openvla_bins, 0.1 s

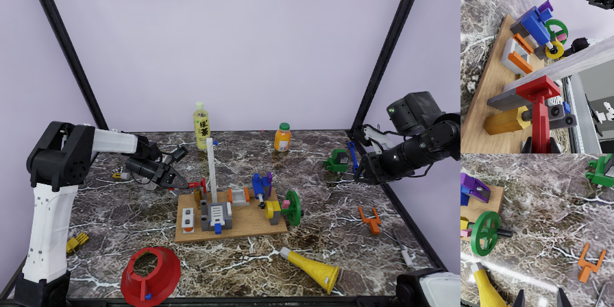R 328 57 588, -20 40 90, 96 -12 26, 26. L -143 102 753, 92 38 -7, 4 -28 -96, 14. Camera 653, -1 -76 -65

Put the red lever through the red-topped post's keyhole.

128 128 128 128 128 128 70 128 128 128 128 128 128 0
